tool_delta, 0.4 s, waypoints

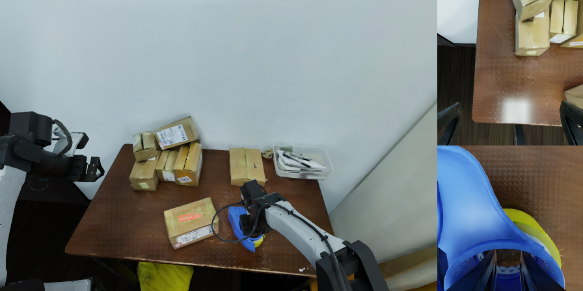R 131 738 291, -3 99 14, 98 0 19, 26. L -390 487 356, 1 88 48, 100 0 -1, 98. Camera 791, 1 72 69, 100 -1 0

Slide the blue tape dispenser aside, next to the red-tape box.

R454469489500500503501
